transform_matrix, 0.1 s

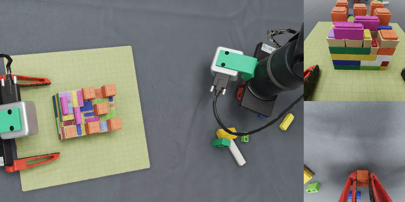R 397 -280 21, -7 -16 -99, 92 -40 0, 14. L 356 57 9, 10 -93 -34, -99 -11 0, 98. Camera 303 190 704, 10 -39 -91, -5 -92 39
right matrix: 0.390 0.918 -0.066 0.397 0.905 -0.396 -0.158 -0.280 -0.171 0.002 -0.985 0.021; gripper: 0.014
left matrix: 0.035 -0.994 0.102 0.356 -0.340 -0.108 -0.934 0.057 0.940 -0.002 -0.342 0.009; gripper: 0.098

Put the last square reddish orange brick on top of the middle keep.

right matrix: 0.394 0.917 -0.063 0.398 0.903 -0.399 -0.160 -0.282 -0.172 0.006 -0.985 0.027; gripper: 0.000
left matrix: 0.041 -0.993 0.108 0.354 -0.350 -0.115 -0.930 0.059 0.936 0.000 -0.352 0.003
